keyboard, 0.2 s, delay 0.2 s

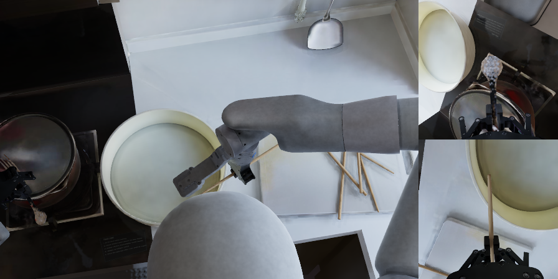R 59 1063 411, -1 100 9, -55 -8 83, 5. L -371 985 337, 44 89 15, -69 44 -57, 7. Camera 1196, 0 91 42, 100 0 0

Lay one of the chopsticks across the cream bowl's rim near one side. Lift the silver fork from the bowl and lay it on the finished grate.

R> a28 s10 i1 e2 x5 L> x7
